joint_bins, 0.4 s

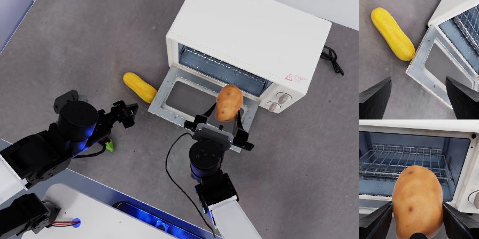R joints 44 109 58 33 40 11, 435 -36 131, 96 4 -28, 5 -100 2, 57. L joints -19 68 43 -17 -4 -60, 328 195 149, 70 -19 -69, 41 -68 61, 65. Camera 231 1 759, 21 10 -97, 40 -92 -1

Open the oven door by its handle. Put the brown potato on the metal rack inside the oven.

129 133 137 124 125 128 91 128 128 128 128 128 128 176
